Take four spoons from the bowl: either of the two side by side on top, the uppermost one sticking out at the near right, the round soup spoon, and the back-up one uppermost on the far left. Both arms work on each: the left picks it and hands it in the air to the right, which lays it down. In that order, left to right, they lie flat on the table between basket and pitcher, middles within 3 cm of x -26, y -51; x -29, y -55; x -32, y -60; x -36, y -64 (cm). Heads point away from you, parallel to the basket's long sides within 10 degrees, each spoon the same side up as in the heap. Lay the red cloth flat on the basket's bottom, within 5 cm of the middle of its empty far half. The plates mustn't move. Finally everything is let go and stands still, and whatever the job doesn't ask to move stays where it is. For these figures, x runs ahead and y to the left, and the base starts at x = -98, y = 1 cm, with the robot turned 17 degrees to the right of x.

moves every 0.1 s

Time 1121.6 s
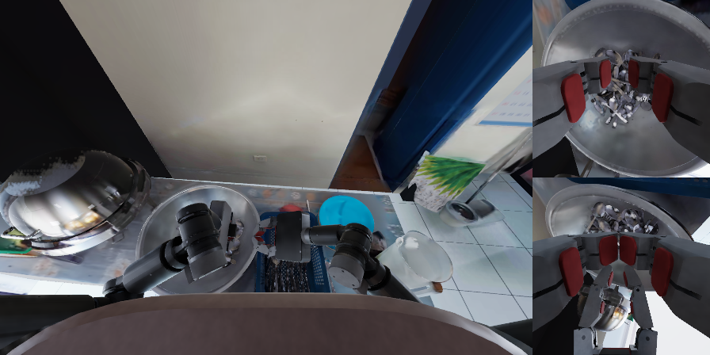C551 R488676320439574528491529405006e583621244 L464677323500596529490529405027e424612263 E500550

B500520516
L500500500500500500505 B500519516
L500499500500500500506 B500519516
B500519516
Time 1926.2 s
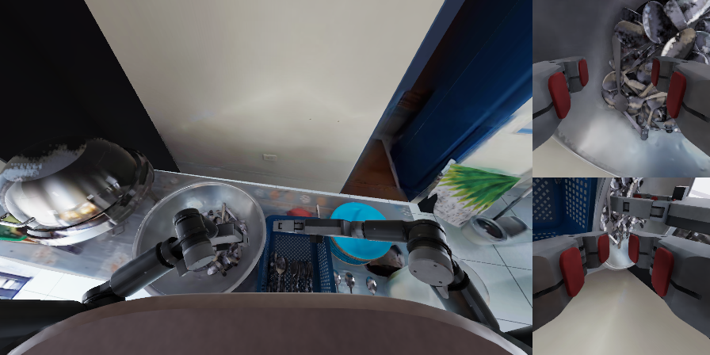C550 R508657321427562530432429480033e606621241 L461698319512598518401513494095e409616259 E500550

hold
hold
R500500500500500500506
hold
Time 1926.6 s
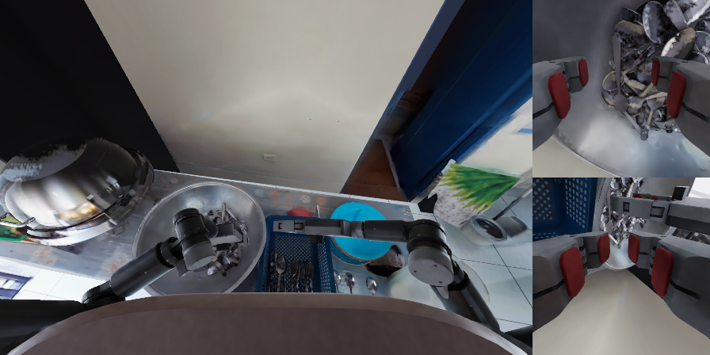C550 R508657321427562530432429480029e606621241 L461698319512598518401513494095e409616259 E500550

hold
hold
hold
hold
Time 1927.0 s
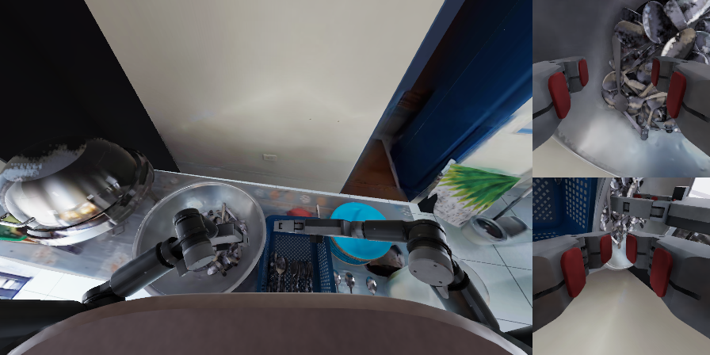C550 R508657321427562530432429480028e606621241 L461698319512598518401513494095e409616259 E500550

hold
hold
hold
hold
